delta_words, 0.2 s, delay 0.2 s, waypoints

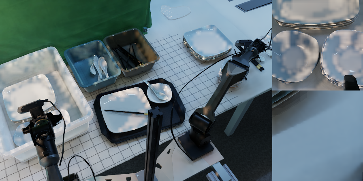R 600 1129 1073, -2 93 38, 100 1 5, 4. L -357 887 537, -32 70 64, 89 -1 45, 29. Camera 1142, 0 79 61, 100 0 0

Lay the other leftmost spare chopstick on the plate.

R left 20 up 80 away 50 tipaway 13 ccw 4 tipright 8 close 4 L right 1 away 1 tipnear 1 open 1
